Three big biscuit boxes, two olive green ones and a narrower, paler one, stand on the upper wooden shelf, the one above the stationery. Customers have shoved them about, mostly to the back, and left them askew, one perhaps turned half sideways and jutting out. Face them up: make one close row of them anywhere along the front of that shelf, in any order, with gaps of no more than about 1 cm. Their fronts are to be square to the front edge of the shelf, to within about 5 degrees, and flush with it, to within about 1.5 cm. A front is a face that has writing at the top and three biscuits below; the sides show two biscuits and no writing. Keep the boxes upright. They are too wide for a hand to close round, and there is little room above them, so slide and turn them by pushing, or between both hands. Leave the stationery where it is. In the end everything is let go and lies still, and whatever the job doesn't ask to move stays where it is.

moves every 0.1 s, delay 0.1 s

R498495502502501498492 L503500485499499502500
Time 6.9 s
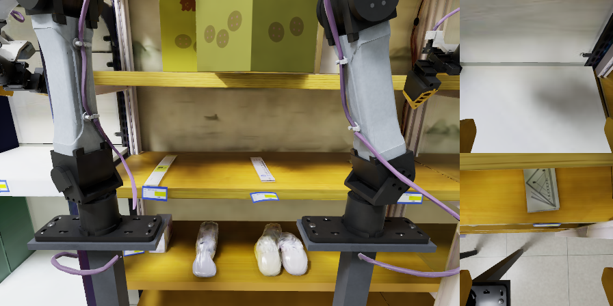C517 R607519384501588548600499499093 L382515422500550587600501499093

R497490504504502496492 L505501471498498505500
R496488505506503495495 L507501464497497506500
R493482508508504495491 L512496458497498508500
R491479510510505495491 L516495457496499510500
R490477513512505495495 L519499453495499510500
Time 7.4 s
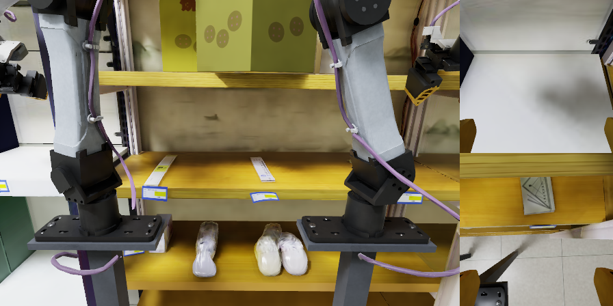C517 R606517384506587550600494497079 L381517412492551586600508504093

R493481511511504497500 L518501466496501506500
R492478512512503497493 L519502467496502507500
R491476514512503498493 L521503465495502508500
R488470515514503496500 L525503457495502510500
R490472513512502496500 L523500469497503508500
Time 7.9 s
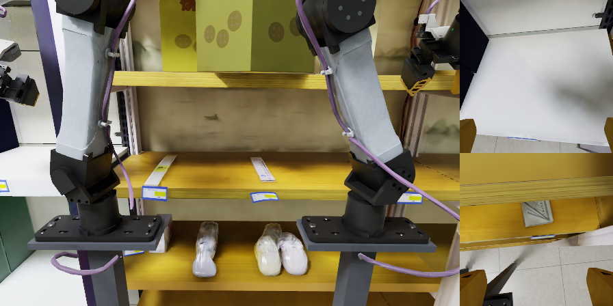C517 R603511386512582556599492491070 L384518397483554582598521507093

R489469514513501496500 L527500472497504508495
R488468516513501497500 L531503472497504508495
R485466518514501498500 L535503465496503510500
R487470515512500497500 L531500477498504508500
R487471516513500498495 L537500483497506508500
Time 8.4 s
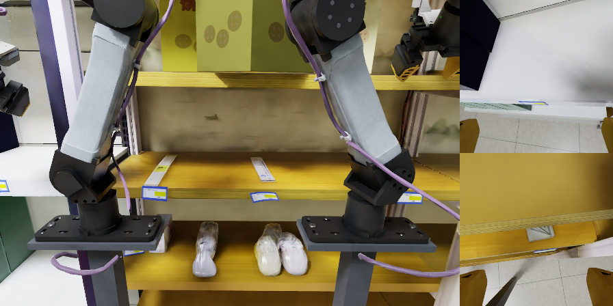C517 R599504389516576564599490487070 L390520382471557577593537507089

R486473518514499499495 L542502485496505507500
R484471521516499499500 L549503480494503508500
R488474517514499497500 L541501489496503506500
R489476519514498498500 L545503498494504503500
R489479521514498499500 L550506503492504501500
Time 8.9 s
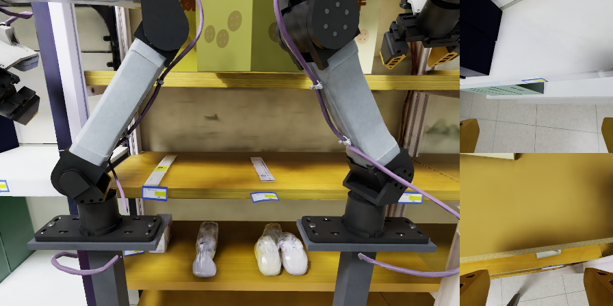C517 R595498393516568571599491486066 L400521373462560571586551503089

R487479525515496500500 L557507502489501501500
R490483519513498500500 L546506502491500499500
R491484520514498500500 L546508506491501492500
R490485524515497501500 L547509510489501485500
R489485525515496501500 L548507511488501484500
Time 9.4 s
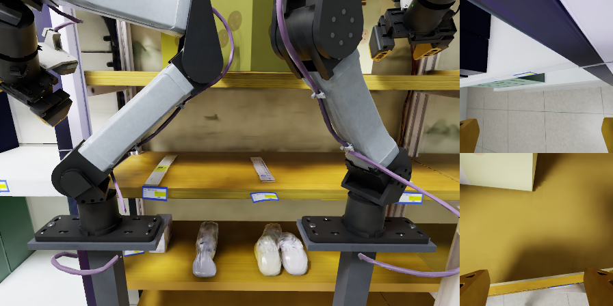C517 R590494400513560579599493488066 L414522373460567563582557493089

R488483528518496501500 L545504507489495480500
R489482530520497501500 L536502499489486476500
R488482532521496501500 L532503496490479474500
R490479532521497500500 L529504494491473474500
R496478527519499498500 L531505494493474474500
